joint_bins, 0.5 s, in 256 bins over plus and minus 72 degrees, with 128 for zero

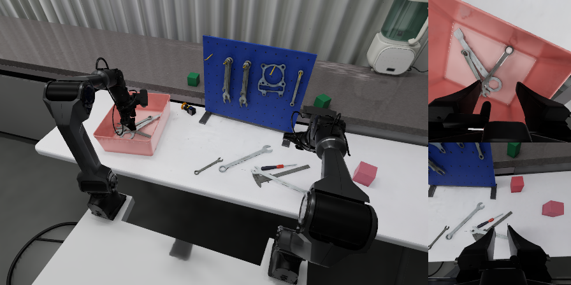R joints 1 66 -49 0 42 3, 300 -289 202, 58 1 -82, 1 -100 -1, 23. L joints 15 97 -64 -6 56 76, 316 377 110, 14 -4 -99, -86 -50 -11, 70. Camera -303 -180 765, 66 22 -72, 32 -95 0

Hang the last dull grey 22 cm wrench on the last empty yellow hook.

128 128 128 128 128 128 59 130 133 125 123 127 179 179
